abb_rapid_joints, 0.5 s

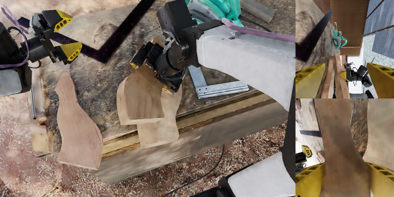R joints 6 90 59 -33 -16 55, 355 -147 98, 39 32 -86, -61 -61 -50, 83. L joints -6 136 84 52 69 -90, 524 23 146, 27 -96 0, 0 0 100, 93. Camera 29 -23 595, 45 -17 -87, -32 -95 1
T_ROB_R: MoveAbsJ [5.8,90.2,58.6,-32.6,-16.0,55.3], vmax, fine, tool0;
T_ROB_R: g_MoveTo 82.9;
T_ROB_L: MoveAbsJ [-5.9,136.0,84.2,52.1,68.9,-90.1], vmax, fine, tool0;
T_ROB_L: g_MoveTo 93.5;

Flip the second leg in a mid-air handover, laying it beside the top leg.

T_ROB_R: MoveAbsJ [3.4,95.4,54.0,-1.4,-40.4,63.9], vmax, fine, tool0;
T_ROB_R: g_MoveTo 42.1;
T_ROB_L: g_MoveTo 94.4;
